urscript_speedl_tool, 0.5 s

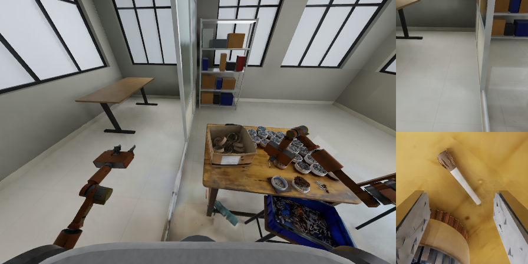R 538 673 479, 9 99 6, -53 -1 85, 33. L -444 514 474, 2 16 99, 100 1 -2, 84. Base. Camera 719, 0 64 77, 100 0 0

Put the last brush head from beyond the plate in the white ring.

speedl(in_tool([0.004, 0.007, 0.066, 0.00, 0.00, -0.02]), a=5) # right
rq_move(166) # right
speedl(in_tool([0.000, 0.000, 0.000, 0.00, 0.00, 0.00]), a=5) # left
rq_move(1) # left
set_base([0.000, 0.000, 0.000])
